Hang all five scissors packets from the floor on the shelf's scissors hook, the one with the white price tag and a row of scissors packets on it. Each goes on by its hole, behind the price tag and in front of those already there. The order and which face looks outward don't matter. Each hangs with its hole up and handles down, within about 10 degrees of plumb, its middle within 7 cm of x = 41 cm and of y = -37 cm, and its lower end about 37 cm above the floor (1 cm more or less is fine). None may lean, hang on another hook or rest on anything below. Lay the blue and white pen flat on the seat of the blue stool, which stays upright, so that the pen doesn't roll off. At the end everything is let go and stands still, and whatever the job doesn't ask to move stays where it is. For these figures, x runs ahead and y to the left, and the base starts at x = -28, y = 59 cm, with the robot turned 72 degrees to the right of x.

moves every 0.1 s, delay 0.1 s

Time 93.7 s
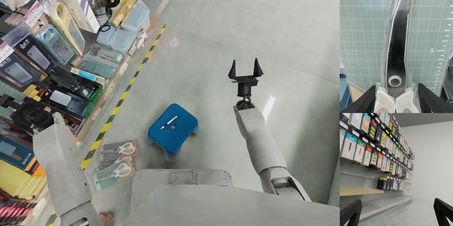C570 R581659372493446584599486499089e582649225 L338663316413529539541501591051e443650203 E500571

L492493506e500501511
L493497506e501502510
L494499505
L494501506
L494501505
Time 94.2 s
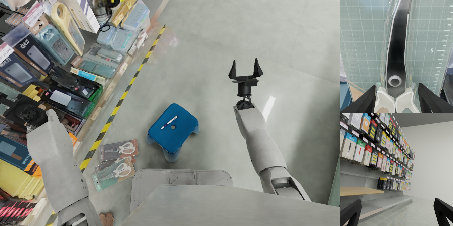C570 R581659372493446584599486499089e582649225 L334662317413529539541501591051e442650206 E500571

L497498505
L498494505
L498494504
L498494504
L499495504
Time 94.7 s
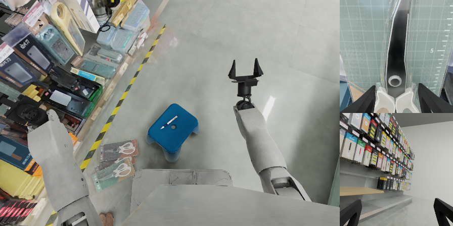C570 R581659372493446584599486499089e582649225 L334663318413529539541501591051e441650206 E500571

L499496503
L500498501
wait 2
L499500498
L499500496
L497502497
